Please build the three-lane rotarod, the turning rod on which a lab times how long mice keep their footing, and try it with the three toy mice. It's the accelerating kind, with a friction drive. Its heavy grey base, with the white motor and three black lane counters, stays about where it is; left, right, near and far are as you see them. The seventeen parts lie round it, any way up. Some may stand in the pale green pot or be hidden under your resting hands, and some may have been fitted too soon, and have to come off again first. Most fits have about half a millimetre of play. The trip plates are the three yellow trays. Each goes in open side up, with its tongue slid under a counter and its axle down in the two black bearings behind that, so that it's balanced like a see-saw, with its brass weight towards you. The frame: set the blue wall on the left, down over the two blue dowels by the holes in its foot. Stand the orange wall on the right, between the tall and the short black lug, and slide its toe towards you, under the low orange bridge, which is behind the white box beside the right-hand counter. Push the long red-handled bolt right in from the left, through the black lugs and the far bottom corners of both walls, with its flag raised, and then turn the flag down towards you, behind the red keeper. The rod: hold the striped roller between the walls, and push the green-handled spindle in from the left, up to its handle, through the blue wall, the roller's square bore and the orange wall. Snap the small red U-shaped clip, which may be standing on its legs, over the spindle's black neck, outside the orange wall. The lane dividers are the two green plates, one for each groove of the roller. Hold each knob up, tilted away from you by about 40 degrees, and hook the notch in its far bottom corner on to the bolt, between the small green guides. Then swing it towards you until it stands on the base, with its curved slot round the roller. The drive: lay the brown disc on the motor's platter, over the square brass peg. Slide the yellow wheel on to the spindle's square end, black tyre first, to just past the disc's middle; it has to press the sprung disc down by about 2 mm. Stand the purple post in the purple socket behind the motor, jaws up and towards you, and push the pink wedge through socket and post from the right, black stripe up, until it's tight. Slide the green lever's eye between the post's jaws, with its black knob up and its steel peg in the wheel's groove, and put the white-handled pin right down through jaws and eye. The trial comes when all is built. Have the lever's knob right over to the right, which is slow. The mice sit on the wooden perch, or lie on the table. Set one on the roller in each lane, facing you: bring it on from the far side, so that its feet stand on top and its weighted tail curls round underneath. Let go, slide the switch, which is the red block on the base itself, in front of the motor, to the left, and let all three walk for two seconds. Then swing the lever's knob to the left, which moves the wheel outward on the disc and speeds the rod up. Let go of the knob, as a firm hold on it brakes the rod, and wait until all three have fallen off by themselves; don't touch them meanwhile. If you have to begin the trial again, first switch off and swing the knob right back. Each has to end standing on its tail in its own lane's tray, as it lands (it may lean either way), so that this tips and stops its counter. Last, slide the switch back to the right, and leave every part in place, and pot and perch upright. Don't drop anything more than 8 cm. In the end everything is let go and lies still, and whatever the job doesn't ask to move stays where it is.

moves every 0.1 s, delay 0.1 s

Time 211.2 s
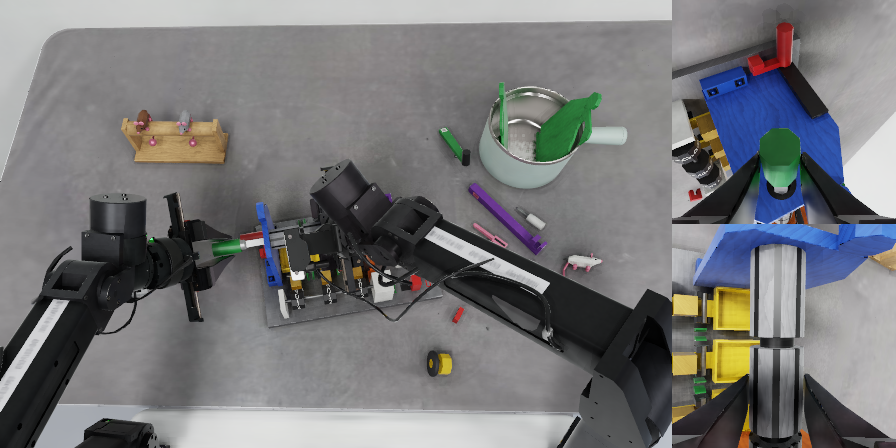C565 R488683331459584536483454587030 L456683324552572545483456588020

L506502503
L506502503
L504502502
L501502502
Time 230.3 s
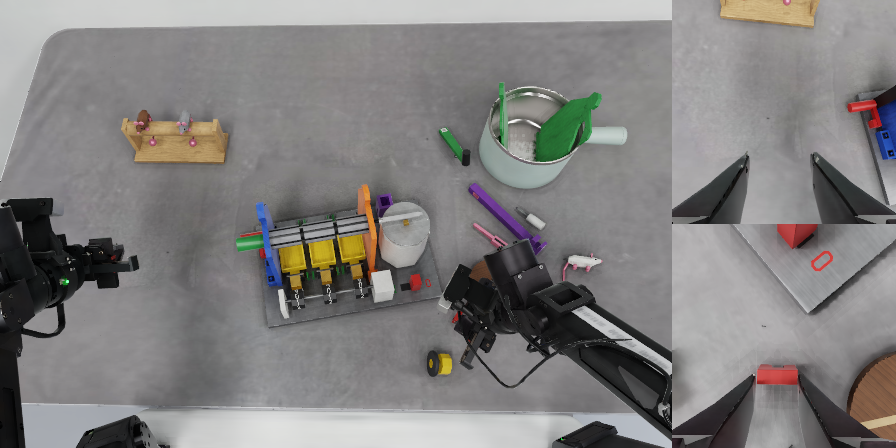C565 R545713306469593518551500586022 L418665316510581558599488501033

R502501501500501499480
R502501501500501499480
R501500501500500499480
R501500500
hold
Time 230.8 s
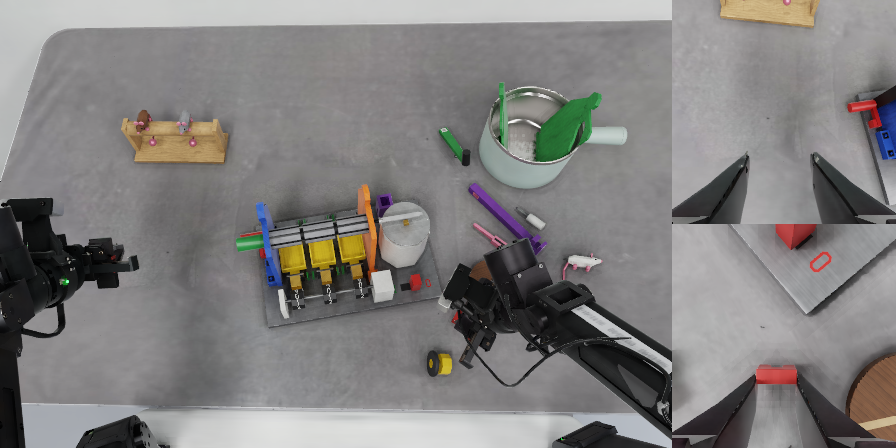C565 R545713307469593518551500586021 L418665316510581558599488501033

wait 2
R501490500
R501480499
R494465503503493501490
R490456506505487501490
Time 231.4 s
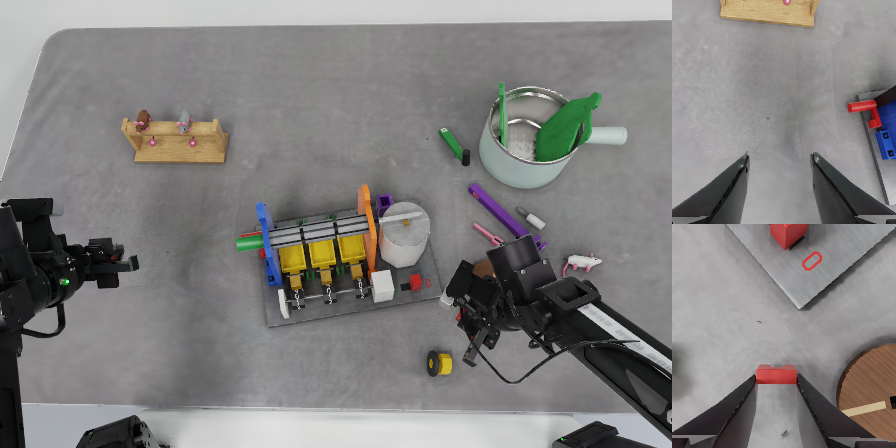C565 R546708307471594518551499586021 L418665316510581558599488501033

R483451512506482500490
R478451516506479500490
R474453522506478499490
R472456524506478499490
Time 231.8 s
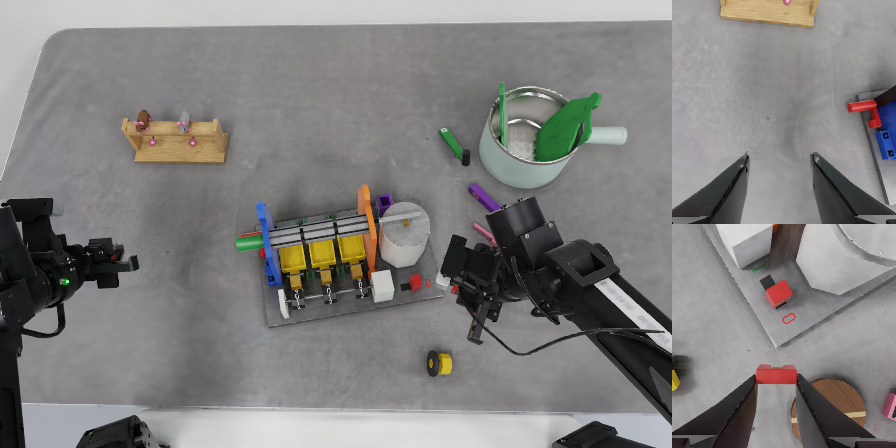C565 R540690314469593520533491594021 L418665316510581558599488501033

R469459527506478500490
R468461528506477500490
R468469523505479500490
R469478517504482500490
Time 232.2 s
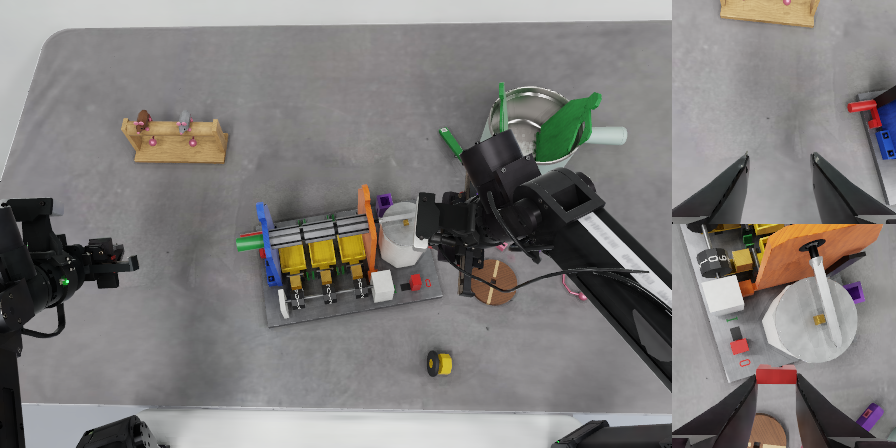C565 R529674327466592520508481598021 L418665316510581558599488501033

R472485513503486501490
R479489508502490501490
R481497504501491501490
R480504501501491501490
